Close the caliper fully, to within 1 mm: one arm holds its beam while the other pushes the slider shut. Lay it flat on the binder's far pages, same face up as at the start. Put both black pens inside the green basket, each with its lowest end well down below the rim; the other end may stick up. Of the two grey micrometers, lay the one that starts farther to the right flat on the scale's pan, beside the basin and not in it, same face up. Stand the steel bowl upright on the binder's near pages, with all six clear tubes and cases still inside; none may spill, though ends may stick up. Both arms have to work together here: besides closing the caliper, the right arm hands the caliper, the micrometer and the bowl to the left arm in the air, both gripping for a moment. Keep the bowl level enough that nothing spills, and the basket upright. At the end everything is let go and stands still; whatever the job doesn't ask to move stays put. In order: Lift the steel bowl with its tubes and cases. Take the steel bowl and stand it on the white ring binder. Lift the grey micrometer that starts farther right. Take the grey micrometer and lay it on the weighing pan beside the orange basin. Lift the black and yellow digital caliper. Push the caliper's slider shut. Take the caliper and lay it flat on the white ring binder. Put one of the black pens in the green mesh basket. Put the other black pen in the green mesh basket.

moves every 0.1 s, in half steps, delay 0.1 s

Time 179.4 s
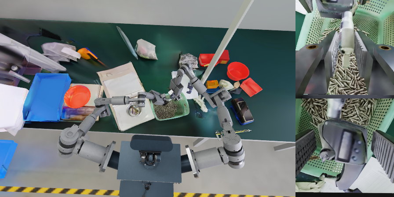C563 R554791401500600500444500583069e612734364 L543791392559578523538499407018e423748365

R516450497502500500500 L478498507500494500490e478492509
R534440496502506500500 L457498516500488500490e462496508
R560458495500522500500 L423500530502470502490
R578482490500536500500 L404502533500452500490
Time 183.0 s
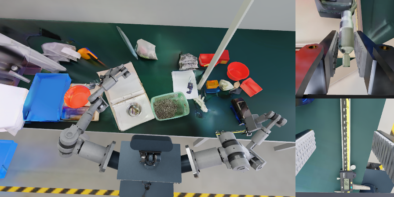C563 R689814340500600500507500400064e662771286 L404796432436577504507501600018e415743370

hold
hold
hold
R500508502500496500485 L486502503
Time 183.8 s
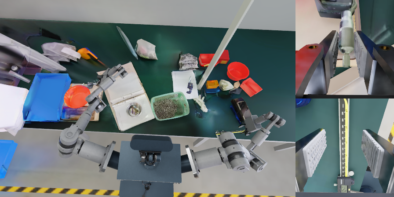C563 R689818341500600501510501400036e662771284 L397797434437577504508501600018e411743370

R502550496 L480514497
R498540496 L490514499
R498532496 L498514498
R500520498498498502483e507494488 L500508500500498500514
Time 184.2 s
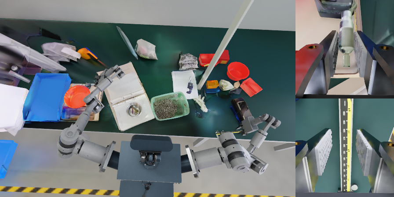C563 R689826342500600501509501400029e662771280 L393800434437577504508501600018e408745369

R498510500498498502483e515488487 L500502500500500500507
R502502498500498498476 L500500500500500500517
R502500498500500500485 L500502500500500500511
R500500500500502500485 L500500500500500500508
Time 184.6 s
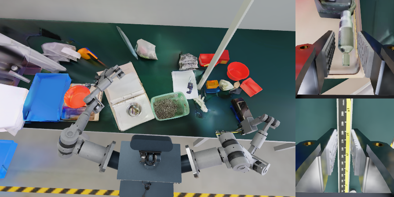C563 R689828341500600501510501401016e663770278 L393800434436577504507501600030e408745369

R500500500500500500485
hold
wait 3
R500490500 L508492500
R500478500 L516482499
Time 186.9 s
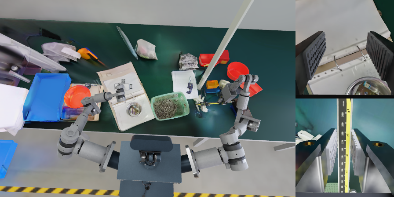C563 R639784387500600500509500400015e653752337 L463776414502585552600501494049e403747367

R366484535 L593480469494568500500e510488507
R363488529500496500490 L595480469494568500500e516486509
R361492521 L596482467494568502500
R362494513 L595480469496568502500
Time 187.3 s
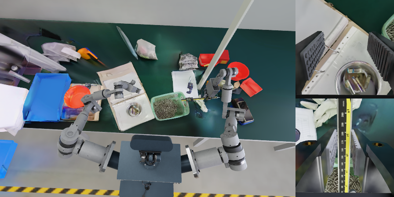C563 R611782394500600500510500401015e633752349 L483772407526588540583500444051e405743369

R360500507 L596480467496568502500
R356504503502496502490 L594482467496568504500
R364508499 L595484469498566506500
R370514495 L595488469498562506500
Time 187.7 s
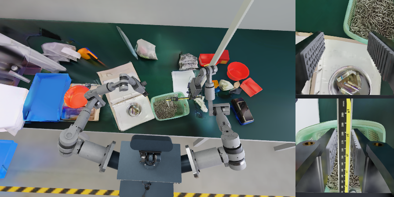C563 R582783395501600500511500401015e612752354 L504768400540590519543500410051e413736373

R380522498 L602490467498544502500
R388528500 L605494469500528502500
R420524500 L579502474500516502500
R450518501 L553504483
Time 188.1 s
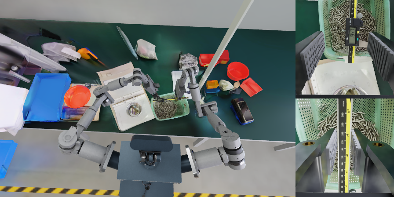C563 R558788395500600501512501401015e594753354 L525767393542591505514500401051e428728374

R476510501 L526502493
L504502498
hold
hold
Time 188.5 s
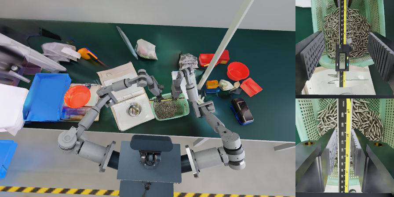C563 R554790396500600501512501401015e590753353 L530767391542591504512499401051e434728373

hold
L508520502500502500496
L516538505
L524560509500500500488
L530574508500500500491
L528572505500500502493e511514489
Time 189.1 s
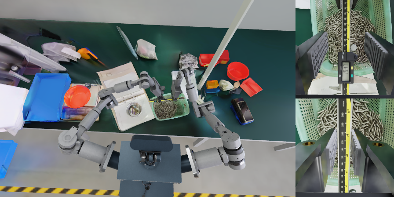C563 R554790396500600501512501401016e590753353 L534776393542590505512500401040e435731371

L524560503e510504495
L512550505500500502493
L510538501500500500493
L496524498500500500489
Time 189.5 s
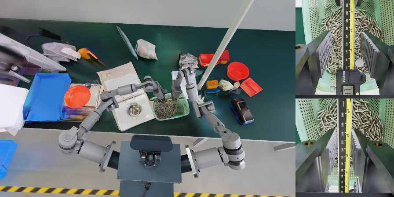C563 R554790396500600501512501401016e590753353 L539788394542591505512500401031e437733369

L482512495
L474504497e467492514
L474500497e465488516
L472502501
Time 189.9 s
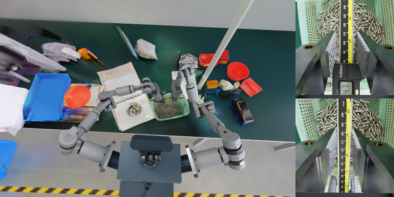C563 R554790396500600501512501401016e590753353 L535791393542591505512500401022e433735370

L476502497
L476500497
L474500497
L480502499
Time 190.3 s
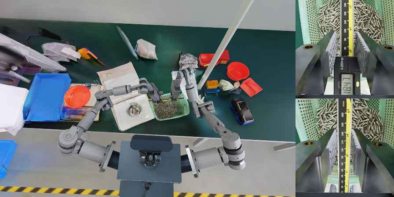C563 R552790395499600500512501401016e590753353 L531790392542590505512500401022e428735371

L484502499
L490500499e488494505
Le494492504
hold
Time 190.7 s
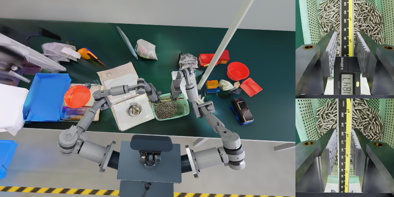C563 R552790395499600500513501401016e590753353 L529790392543590505512500401022e425735372

hold
hold
L510502503
L522502505
L532500504
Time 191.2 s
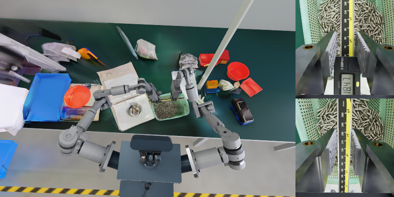C563 R553790395500600501512501401016e590753353 L529790393542591505512500401022e426734372

L536498502
L526500501500500500492
L514500501500500500492
L506500500500500500480e502486504
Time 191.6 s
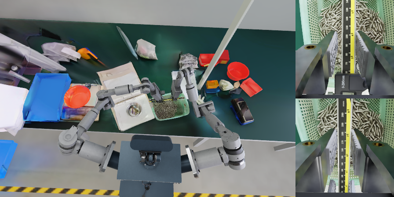C563 R554790396500600501512501401016e590753353 L535791394542591505512500401018e431733371

L502500500500500500484e498488506
L500498502500500500485
L500498500500500500485
hold
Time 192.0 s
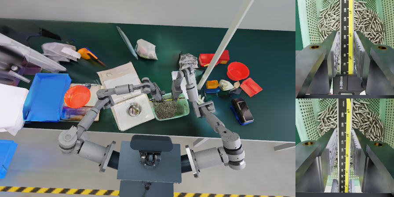C563 R554790396500600501511501401016e590753353 L535791393542591504511500401016e432731372

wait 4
R500500500500500500514
R500500500500500500506
R500500500500500500505
hold
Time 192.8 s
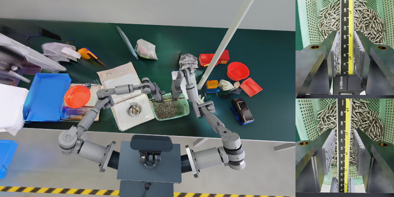C563 R554789396500600501512501401021e590753353 L535791393541591505512500401016e432731372

hold
hold
R500500500500500500514
R500498500500500500514
R502482500500500500511
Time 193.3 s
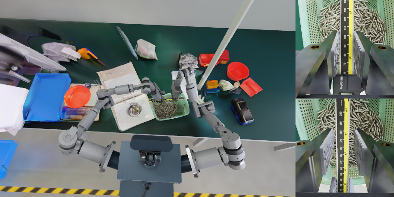C563 R554789396500600501512501401027e590752353 L535791394541591505512500401016e432731372

R500468500 L500500502
R514452505500496500500 L475502515
R528444509500490498500 L449504527500496500490e453498512
R565466519502472494500 L418508544500492500490e427504512
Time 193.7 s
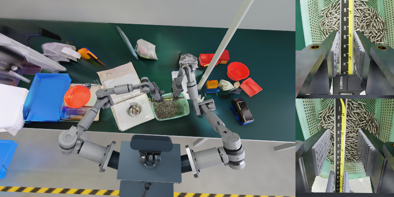C563 R555782395500600500515500401032e592749356 L532791395542591505512500401016e428732372

R598490527503456490500 L395510557500490500490
R620514532505448486512 L387510562500488500490
R622528534507442486512 L387514560500488500490
R620534530507444488516 L387514560498488500490
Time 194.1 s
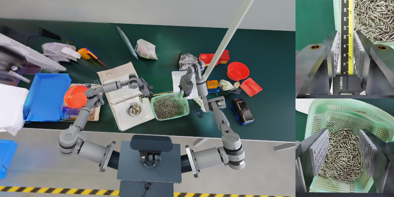C563 R575780401507600505549501413038e608745359 L510793407541591508519500402016e411733374

R616538528509446488510 L385514562498486500490
R616544528511444489513 L387516560500486500490e429518484
R624550530511440489509 L385516560500488500490e433518481
R618550528512444491508 L383522560498488500490
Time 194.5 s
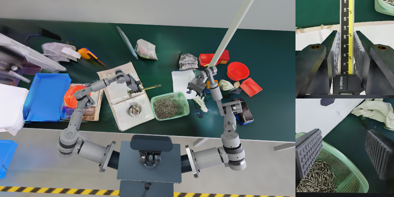C563 R599789409510598517583502444052e634747352 L487796420540591511528500404016e394736372

R611550526510448491505 L377524564500486502490
R607556527512446493500 L381528562500486500490
R610564528512446495500 L385530560498486500490
R597564525508462496500 L395540553498490502490
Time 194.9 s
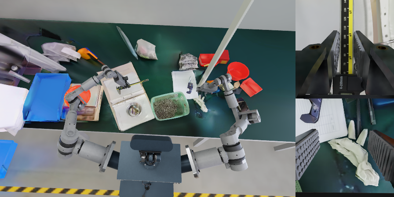C563 R621800417503595531599501486056e657748337 L462801433539591515536499407015e381737368

R585566524506474498500 L406546549500492500490
R557554515502486500500 L438538531
R533538510 L465530516
R512518507 L486516507e506512496
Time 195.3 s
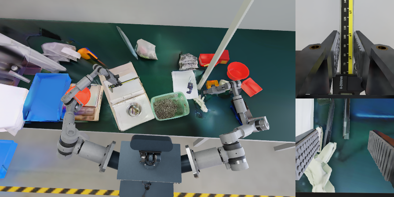C563 R636812421499594534600500503056e665749327 L445809442538591516541499409015e376738366

R502504500 L496504500e506510498
hold
hold
hold
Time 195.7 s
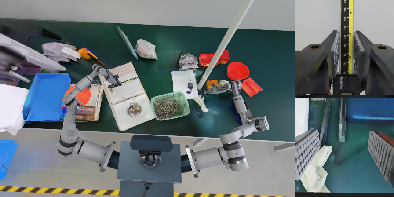C563 R637813422499594535600500503056e665749327 L444810442538591516541499409015e377739365

hold
R500508506500500500490 L500510500
R501516510500502500490 L500520500
R499524514500504500477 L500526498
R499532516500504500486 L500528498
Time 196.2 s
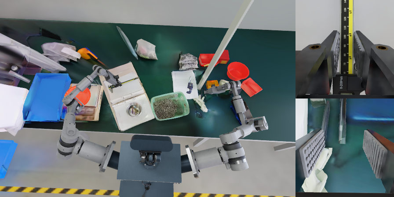C563 R637815423499594535600500502043e664750327 L444813442539591516541499409015e377740365

R499540516500502500491 L500524498
R497546518 L500518500
R497538514 L500508500500500500514
R497530510 L500502500500500500512
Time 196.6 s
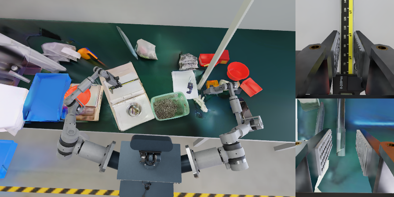C563 R637824427500594535600500501029e660753329 L444817443539591517541499409016e378742364

R498520504500502500483 L500502500500500500517
R498510502500502500483 L500500500500500500510
R500504502500500500476 L500500498500500500506
R500500500500500500488
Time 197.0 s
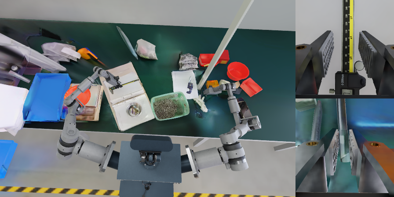C563 R637827428500594535600500500012e658755329 L444816443539590517541500409031e378742364

R500500500500500500489
R500500500500500500489
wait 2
R500488498 L496492498
R500478494 L492482496
R495458476 L486466495
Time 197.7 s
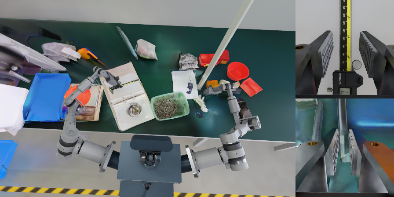C563 R636826428500594535600500500012e659754329 L444815442539591517541500409031e377741364

R492440460 L480454493
R481428443 L474442491500500500521
R472420425 L471432489500500500521
R445432443502498492490 L474434493502500500535
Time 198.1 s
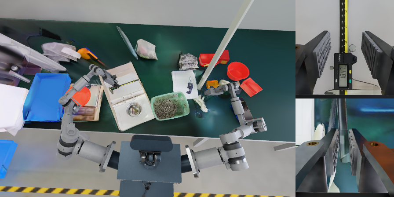C563 R633813417499594535600501500012e663752327 L439806440538591516540499409043e372738364

R422446462499500488490 L476440493502500500523
R393456473499500486490 L480456495500500500523
R381466484501500486490 L488470499500500500512
R377472484501498486490 L494484498500500500507
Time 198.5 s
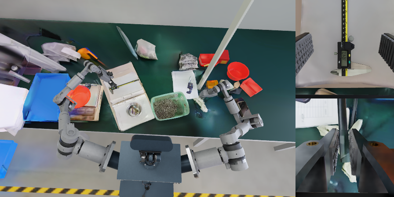C563 R617802408510594533600491498012e657751333 L435795438538591516540499408076e366733363

R381478482501498486490 L498494500
R378482470501500486490
R376486460501500486490
R382500456501498488490
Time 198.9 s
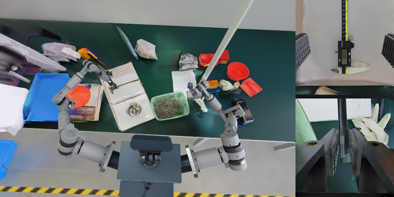C563 R593798402521592533598479496012e634754346 L434794438538591516540499408079e366732363

R391510453501498490490
R424534464
R457554478
R483572487e497524478
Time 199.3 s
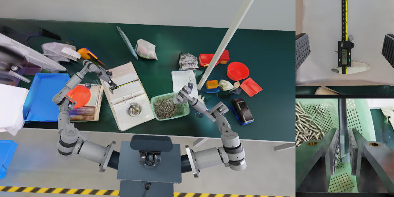C563 R574803394526590535596473497012e616758348 L434794438538591516540499408079e366732363

R496578494e507522476
R504560496
R502544496
R500528498498502500514
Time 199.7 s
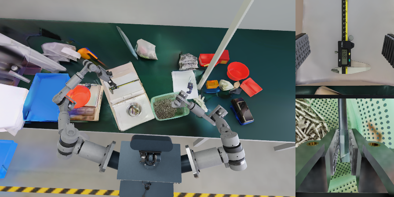C563 R573817393526590534596473497011e617763343 L434794438538591516540499408079e366732363

R500512500
R500504500500500500514
R500502500500500498507
hold
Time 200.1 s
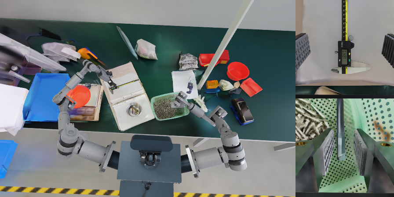C563 R573820393527590533596473496023e617764342 L434794438538591516540499408079e366732363

hold
hold
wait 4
R500484500
R500468500
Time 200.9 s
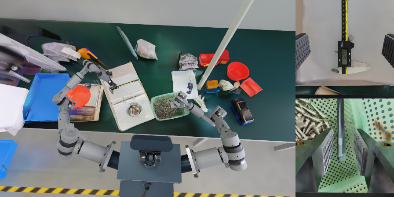C563 R573819393527590533596472496024e616764343 L434794438538591516540499408079e366732363

R498442502
R500424502
R511418513502500504505
R521416523502500506505
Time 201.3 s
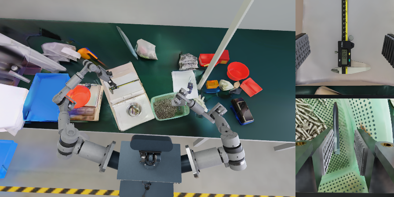C563 R573807393527591533596473497024e616759347 L434794438538591516540499408079e366732363

R552442545505502512513
R575470566507504518512
R593492563505506518521
R599506559505508518516
